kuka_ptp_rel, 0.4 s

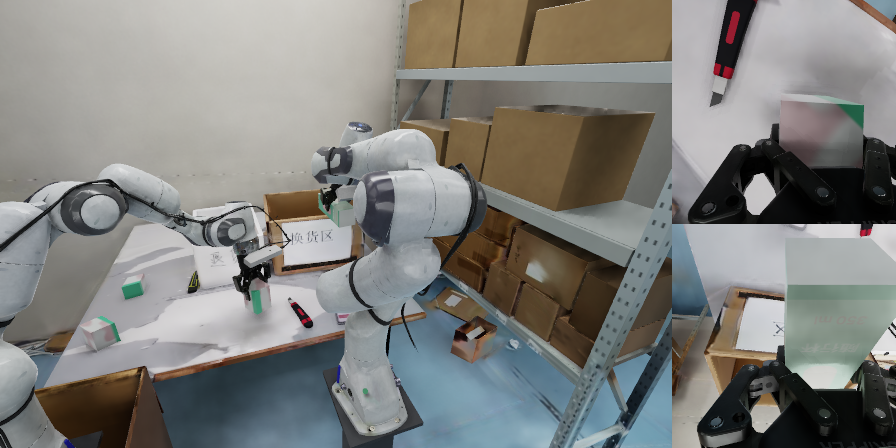R joints -2 -47 -8 -154 2 137 -16, 420 -444 382, 49 4 -87, -8 100 0, 61. L joints -40 34 -11 -98 -6 129 -78, 402 -136 90, -17 -9 -98, -52 85 2, 69. Camera -607 -98 808, 86 -29 -41, -32 -95 0

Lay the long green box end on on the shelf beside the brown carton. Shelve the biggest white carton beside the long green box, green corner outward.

R: PTP_REL {A1 -4.48, A2 -0.58, A3 -0.79, A4 2.84, A5 -2.09, A6 -3.13, A7 2.19}
R: GRIP(60.4)
L: PTP_REL {A1 -0.04, A2 1.41, A3 0.00, A4 -0.37, A5 0.11, A6 2.01, A7 0.31}
L: GRIP(29.0)
